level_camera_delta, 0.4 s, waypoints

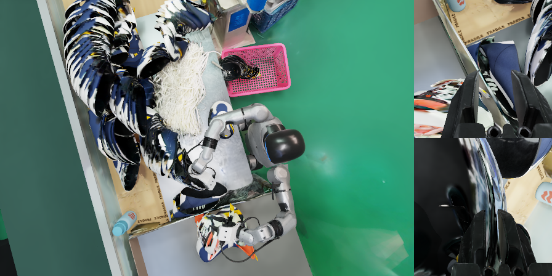R -93 1182 -160, -34 80 -50, -46 -61 -65, 11. L 20 1043 -312, -83 54 15, 17 0 98, 30. Camera 1322, 0 100 4, 100 0 0

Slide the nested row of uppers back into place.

R507504507501499499489 L500500500500500500500
